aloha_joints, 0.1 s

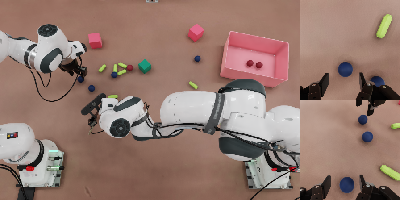R joints 82 50 -7 -86 -51 163 80, 202 271 67, 42 45 -79, 72 -69 -1, 58. L joints 11 7 -29 -151 9 156 -11, 404 396 65, 0 1 -100, -24 -97 -1, 60. Camera -107 9 1032, 36 1 -93, 1 -100 0
[0.190, 0.114, -0.500, -2.640, 0.158, 2.716, -0.197, 0.68, 1.435, 0.878, -0.130, -1.500, -0.891, 2.847, 1.391, 0.65]

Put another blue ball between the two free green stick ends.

[0.187, 0.147, -0.488, -2.631, 0.187, 2.730, -0.217, 0.67, 1.435, 0.878, -0.130, -1.500, -0.891, 2.847, 1.391, 0.66]
